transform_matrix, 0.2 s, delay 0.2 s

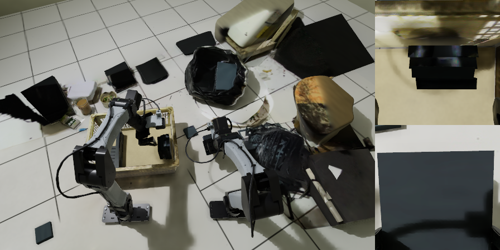R 276 -177 88, 41 9 -91, 25 -97 2, 82. L 300 104 168, 3 -44 -90, -100 -9 1, 97. Camera -181 -49 972, 55 0 -84, -3 -100 -2
right matrix: 0.876 0.254 0.409 0.276 0.240 -0.967 0.087 -0.177 0.418 0.022 -0.908 0.088; gripper: 0.082
left matrix: 0.082 -0.996 0.032 0.300 -0.896 -0.088 -0.436 0.104 0.437 0.007 -0.900 0.168; gripper: 0.097

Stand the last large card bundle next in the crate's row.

right matrix: 0.522 0.438 0.732 0.249 0.550 -0.829 0.104 -0.154 0.652 0.348 -0.673 0.194; gripper: 0.068
left matrix: 0.517 -0.856 -0.010 0.312 -0.740 -0.441 -0.508 0.056 0.431 0.270 -0.861 0.220; gripper: 0.098
